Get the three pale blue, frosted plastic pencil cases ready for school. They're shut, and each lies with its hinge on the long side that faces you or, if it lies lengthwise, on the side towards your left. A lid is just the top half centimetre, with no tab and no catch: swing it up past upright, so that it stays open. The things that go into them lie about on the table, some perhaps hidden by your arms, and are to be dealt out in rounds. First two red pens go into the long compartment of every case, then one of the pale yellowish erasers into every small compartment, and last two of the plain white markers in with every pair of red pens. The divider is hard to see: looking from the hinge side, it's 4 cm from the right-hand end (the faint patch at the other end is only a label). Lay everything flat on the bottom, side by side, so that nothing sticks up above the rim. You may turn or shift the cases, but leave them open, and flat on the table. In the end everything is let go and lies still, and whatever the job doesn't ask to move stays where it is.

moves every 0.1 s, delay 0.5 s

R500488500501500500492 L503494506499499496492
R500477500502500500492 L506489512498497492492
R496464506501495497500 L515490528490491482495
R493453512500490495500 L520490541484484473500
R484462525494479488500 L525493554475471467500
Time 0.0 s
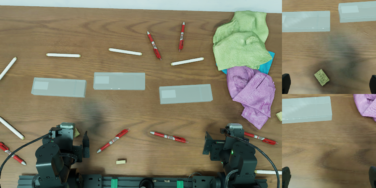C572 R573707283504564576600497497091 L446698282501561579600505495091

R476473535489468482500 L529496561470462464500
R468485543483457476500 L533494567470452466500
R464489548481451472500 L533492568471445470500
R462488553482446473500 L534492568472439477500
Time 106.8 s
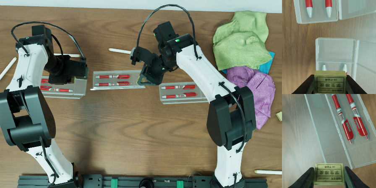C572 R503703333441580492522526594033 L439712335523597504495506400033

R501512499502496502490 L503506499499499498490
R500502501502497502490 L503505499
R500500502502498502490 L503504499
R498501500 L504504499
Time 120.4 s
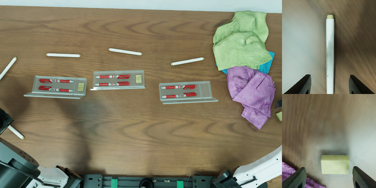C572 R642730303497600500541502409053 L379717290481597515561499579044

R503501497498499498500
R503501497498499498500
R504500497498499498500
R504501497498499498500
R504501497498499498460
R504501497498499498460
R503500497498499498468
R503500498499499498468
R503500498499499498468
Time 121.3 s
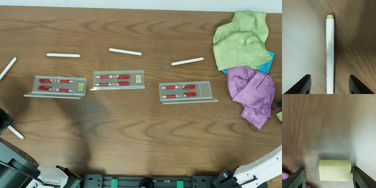C572 R642731303497600500541502409053 L379717290481597515561499579044

R507483502501499496490
R512466506503499493490
R505447508504501493490
R500429511505503492490
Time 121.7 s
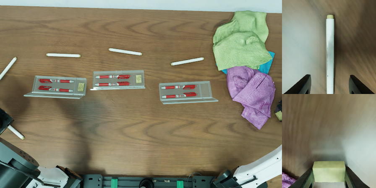C572 R642731303497600500541501409033 L379717290481597515561499579044

R484418519506506491490
R469418526507509490490
R449439527506511493490
R437460523504514495490
R432476521503516497490
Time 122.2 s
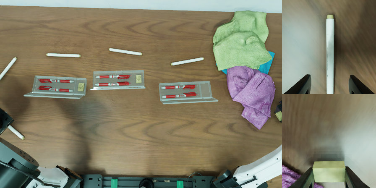C572 R640727302495600498541500409033 L379717290481597515561499579044

R429486519503518498490
R431488521504518498490
R432486521505518498490
R434487527505519498490
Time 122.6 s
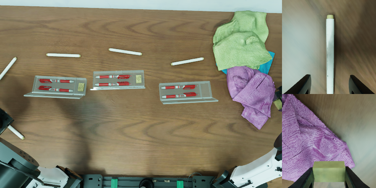C572 R624707311500600503537502407033 L379717290481597515561499579044

R434489531505519499490
R437490531505519499490
R441492532505519499490
R456506521503517499490
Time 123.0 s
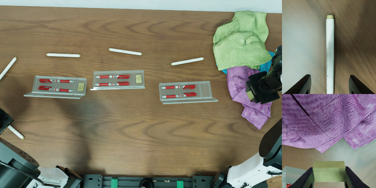C572 R598707318498600501529501404033 L379717290481597515561499579044

R469517512502515499490
R486525506501512499490
R497531499499509498490
R501525497498506498490
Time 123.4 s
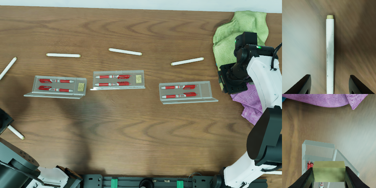C572 R574707326498600501518502402033 L379717290481597516561499579044

R501514497499503498490
R501504500501502498490
R501501501
R501501500
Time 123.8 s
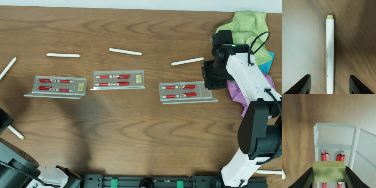C572 R566715330498600504508504400033 L379717290481597516561499579044

R501501500500500498490
hold
hold
R501498500
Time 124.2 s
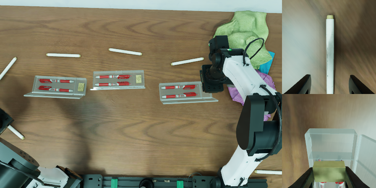C572 R566719330498600503506503400033 L379717290481597516561499579044

R501498500
R501498500
R502498500
R502498501
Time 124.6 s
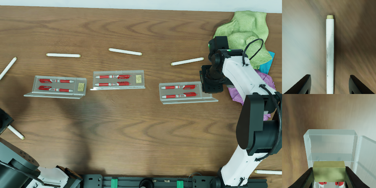C572 R566720330498600502506502400033 L379717290481597516561499579044

R502498501
R502498500
R502498500
R502498501
R502498500
R502498500
R502498500
R502498500
R501497501
R502498501
R502498501
R502498501
R502498501
R502498501
R501498501
R501498501
R500498501
R500498500
R505501501 L501504502500500500488
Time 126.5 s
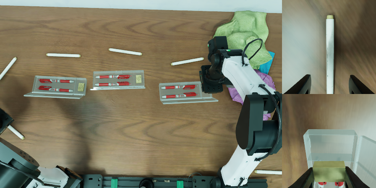C572 R566720330499600502506502400033 L379717290481597516561499579044

R510503501500501499490 L502508503499501500488
R513510501498500499490 L502518503499501500494
R513516500 L502528503
R511519500497499500490 L503534501497499497500
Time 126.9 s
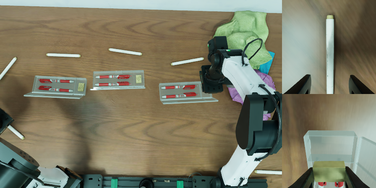C572 R566720330499600502506502400033 L379717290481597516561499579044

R507518499497499500490 L505538499496499495500
R505516499497499500490 L505531497496499496500
R504515499497499500490 L503524496497499497500
R502512499 L503517496497499497500
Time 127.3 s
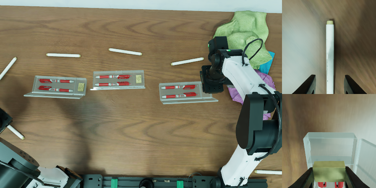C572 R567721330500600502506502400033 L377718291478596518561499579033

R499509500 L504514497497500497500
R499505501 L505513498497500497500
R501504500 L505512498497500497500
R501503500 L505512498497500497500
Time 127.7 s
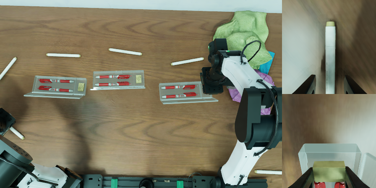C572 R569727329500600498506498400033 L377726292478596518560499580033

R501503500 L505512498497500497500
R501503500 L505512498497500497500
R501503500 L505512498497500497500
R501503500 L504509498498500498500
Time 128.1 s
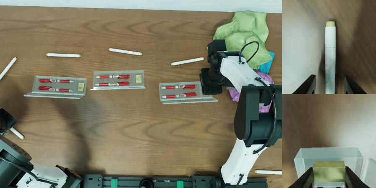C572 R569728330500600498506498400033 L377726292478596518560499580033

R501503500 L502505498
R501502500 L501502499
hold
hold
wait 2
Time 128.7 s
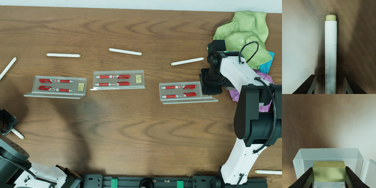C572 R569729330500600497506497400033 L378729291481597516560499580033

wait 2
R500500499499499500514 L500501499499500500468
R500500499500499500511 L500501500499500500468
R500500500500500500510 L500500500500500500489
L500500500500500500489
L500500500500500500489
hold
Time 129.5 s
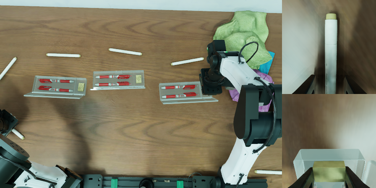C572 R569729330500600498506498400033 L378729291481597516560499580012

L495484504501500503490
L489468507503500505490
R500483506503500500500 L496449514503498505490
R500467512506500500500 L500431522504496506490
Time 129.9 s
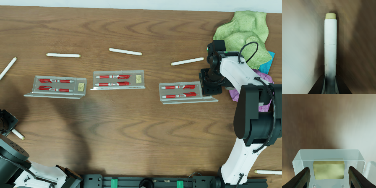C572 R569729329500600497507497400044 L378729291481597516560499580012

R508449509507499500500 L509422539506491507490
R517432506510499500500 L518423547506486507490
R531430490510497499500 L531447556505480504490
R543438476510496498500 L538468560503474503490
R553458460509494496500 L543482562504469503490
R558477447506493494500 L543490562504466503490
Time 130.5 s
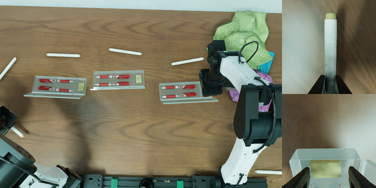C572 R569727328500600495507495400044 L383716295483598513559499581012

R558488441505493493500 L540492558506465505490
R556491442505493492500 L536492556508465506490
R552492439505494491500 L526500545508469506490
R549492438504495490500 L517508535508474506490
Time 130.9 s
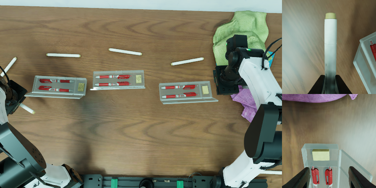C572 R581709321501600503507503400044 L399705314482598511547499588012

R544493436502497490500 L505521516504482505490
R542494437501498489500 L499529504501488504490
R538495436499500489500 L496523497499493503490
R535495435498501489500 L498517493497496502490
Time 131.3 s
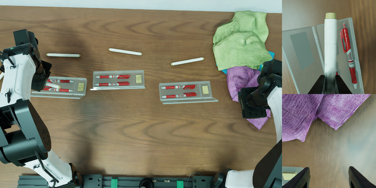C572 R600708299506600505506505400044 L415707332477597508522497598012

R531494437496501490500 L498507497499499503490
R528494439495501490500 L497502499
R521499450494500492500 L496502498499500502490
R515504460494498494500 L495501498
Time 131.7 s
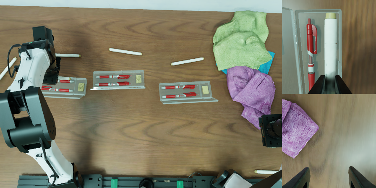C572 R614708276515599505500505400044 L417716335474596507507495600012

R508517476496497497500 L495501498
R503526487497496500500 L496501498
R498523494498497501500 L497501498
R497515497499498502500 L497500499
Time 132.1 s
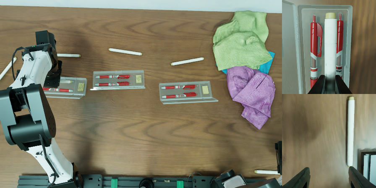C572 R624708255523597500491502400044 L417719335474596506506495600012

R500505498 L497500498
R501503499 L497500499
R500502502 L497500499
R499502505502499499500 L497500499
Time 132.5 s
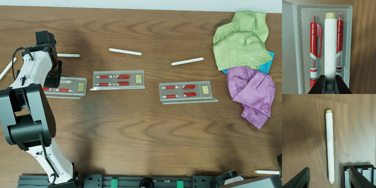C572 R625715249524597496493498400044 L417719335474596506506495600012

R499501505 L497500499
R499500504 L497500499
R500499504 L497499499
R501498504 L498499499
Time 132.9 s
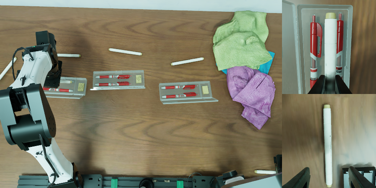C572 R625717249524597496494497400044 L417719335474596506506495600012

R500498504
R500498504
R500498503
R500498503
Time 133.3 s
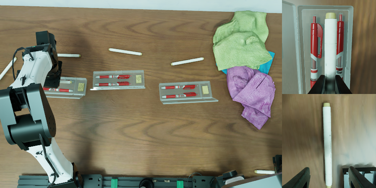C572 R625718249524597496494497400044 L417719335473596506506495600012

R500498504
R500498504
R500498503
R500498503
R500498503
R500498504
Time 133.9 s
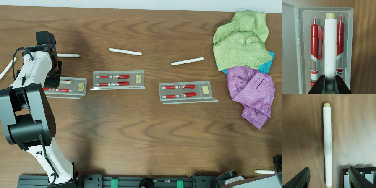C572 R625718249524597496494497400044 L417719335473596506506496600012

R500498504
R501498503
R500498503
R500498503
R500498503
R501498503
R501497503
R501497503
R501497503
R501497503
R501497503
R502502502502500499488 L499502500500499499490
R504507499501501500488 L499505499
R505518498501500501494 L499510499498499498490
R505527498500498502500 L499514500497499498490
R502531496499498504500 L500518502497500498490
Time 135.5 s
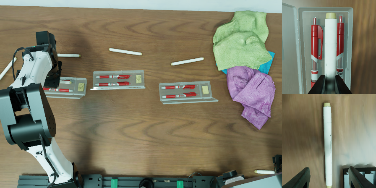C572 R625718249524597496494498400044 L417719335473596506506496600012

R500531496499498504500 L501519503498500498490
R499523498499498503500 L501516505
R497518499499498504500 L501514504499500498490
R497510499499499503500 L501513502
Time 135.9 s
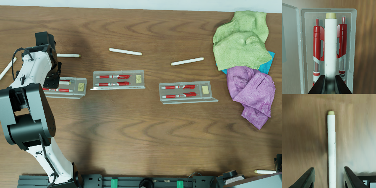C572 R628720250528596499494500400032 L416720334473596504506497600012

R497507499 L501511502
R497505499 L502506500499500498490
R498504499 L502503496497500497490
R498504499 L502503494497500497490
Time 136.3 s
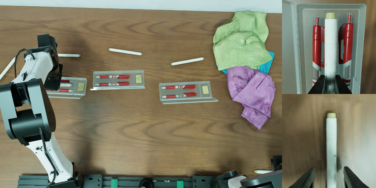C572 R629729250526596499496500400032 L416725334473596501505500600012

R498504498 L502503495497500497490
R498504498 L504503503500501498490
R498504498 L506504508502502499490
R498504499 L506504513504502500490
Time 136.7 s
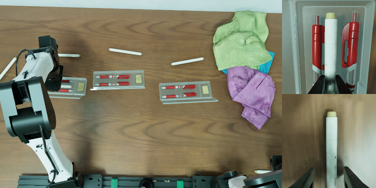C572 R629730250526597499496500400032 L416727333474597499505502600012

R498504499 L506504516505501500490
R498503499 L506504514504501500490
R499502499 L507504513504501500490
R499502499 L504503510503500499490
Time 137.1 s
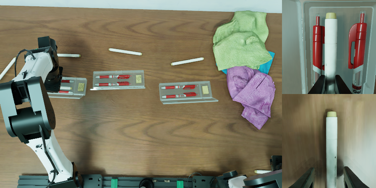C572 R629730250526597499496500400032 L415727331474597497505504600012

R499502499 L501503506
R499502499 L501503505
R499502499 L503503505
R499502500 L504503505
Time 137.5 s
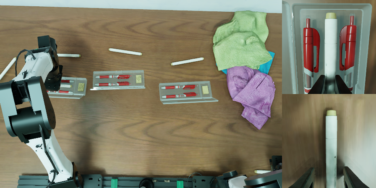C572 R629730250525597499496500400032 L415727334473596502505500600012

L503503505
L504503505
L504503505
L504503505
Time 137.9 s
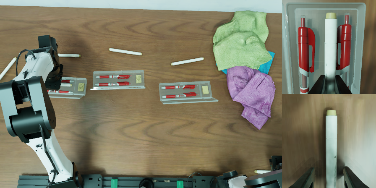C572 R629730250525597499496500400032 L415727335473596502506499600012

L504503505
L504503505
L503503504
L503502504
L502501504
L502501504
L502501504
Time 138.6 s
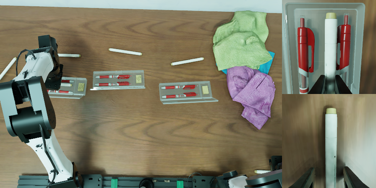C572 R628731250524597498496499400032 L415728335473596503506499600012

L502501504
L502501504
L501501503
L501501503
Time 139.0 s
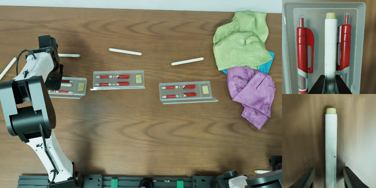C572 R628731250524597498496499400032 L415728335473596502506499600012

L502501503
L502501503
L502501503
L501501503
L501500503
L501500502
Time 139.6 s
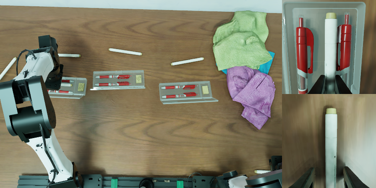C572 R628731250524597498496499400032 L415728335473596502506499600012

L501500502
L501500502
R500500500500500500468 L501500502501499500514
R500500500500500500468 L501500502501499500506
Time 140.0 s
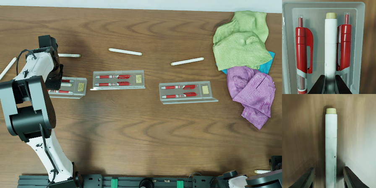C572 R628731250524597498496499400032 L415728335473596503505499600012

R500500500500500500489
R500500500500500500489 L500498501
R500500500500500500489 L500498501
L500498501
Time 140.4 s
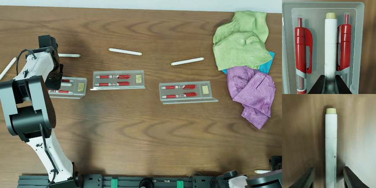C572 R628730250524597498496499400012 L415728336473596503505499600014

L500498501
R505487502501500497490 L500498501
R511474503502500495490
R509454509501494495490 L499480506503500501500
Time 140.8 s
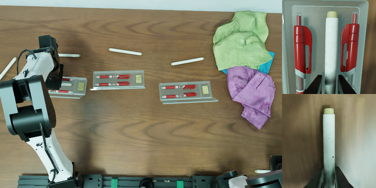C572 R629731250524597498496499400012 L415729336474597503505498600018

R509438515502488494490 L498462512507500502500
R501433530502474494490 L502445518508501502500
R492435543502461495490 L506431521508502501500
R481453556501447498490 L510440534508502501500
R474470561500438500490 L511456544507501500500
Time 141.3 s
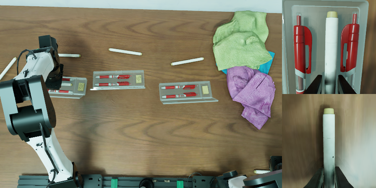C572 R627726250522597498497498400012 L415729336474597503504498600018

R465484564499432501490 L513476553506500499500
R460490564499430500490 L514495557503499498500
R456492565501429499490 L513504551502499498500
R452492564502429499490 L512503545504499498500
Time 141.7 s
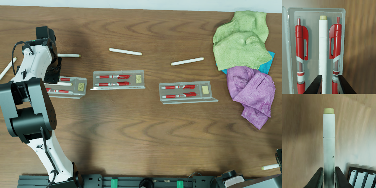C572 R624708260523597505531498405012 L417714342474596506506495600018

R447492563503429499490 L508505532504499499500
R443492562503430499490 L504510521504499500500
R439492558504431500490 L503516505499499500500
R436492554504433500490 L502519496496499500500
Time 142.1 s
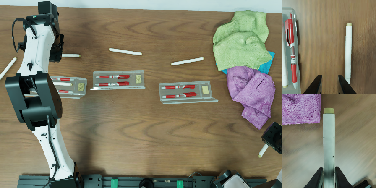C572 R614706279514598515581498442012 L421708359475596512506490599018

R431492550505434501490 L502514494496500500500
R427492547505436502490 L501511495
R424493542505437503490 L497510494
R423493539505439503490 L493510492497500501500
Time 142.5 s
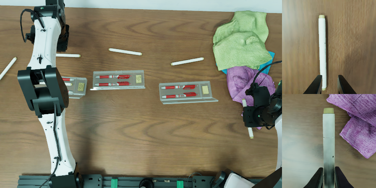C572 R596706299499598519599499513012 L423712369476596515505486599018

R425495532506443504490 L493510491496500501500
R427496528506447505490 L495507491496500501500
R442505519505458504490 L496505493497500501500
R455513515505467504490 L496505493497500501500
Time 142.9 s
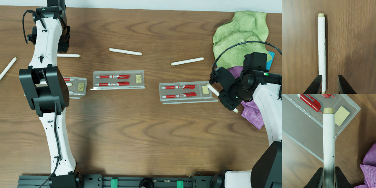C572 R571706319484597515561498579012 L423714370476596515504486599018

R476526503501480503490 L496505493497500501500
R487534498499489503490 L496505493497500501500
R494527493498494502490 L496505493497500501500
R496521488496497501490 L496503494
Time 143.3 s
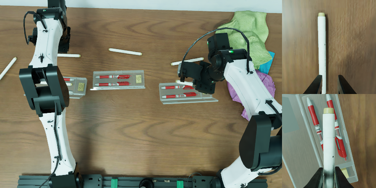C572 R551707328476597508515496599012 L423715370476596515504486599018

R496511492497498502490 L496501496
R495507495498498502490 L496500497
R497508494498499501490 L496499497
R498508494 L496499498
